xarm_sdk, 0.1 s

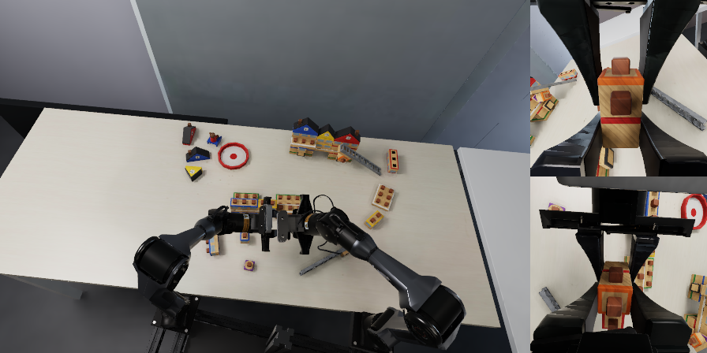R 242 -27 195, 31 36 -88, 93 7 36, 31. L 254 -9 161, 20 -93 -32, -93 -7 -36, 31. Camera -120 43 1056, 51 3 -86, 10 -99 3
right.set_servo_cartesian([241.6, -26.6, 195.4, 157.8, -18.3, 101.4])
right.set_gripper_position(269)
left.set_servo_cartesian([253.7, -9.5, 160.9, -131.7, -61.1, -130.0])
left.set_gripper_position(273)

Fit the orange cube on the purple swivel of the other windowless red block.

right.set_servo_cartesian([242.3, -25.6, 208.9, 156.0, -19.4, 102.1])
right.set_gripper_position(173)
left.set_servo_cartesian([261.0, -0.2, 140.0, -138.6, -58.7, -121.7])
left.set_gripper_position(175)
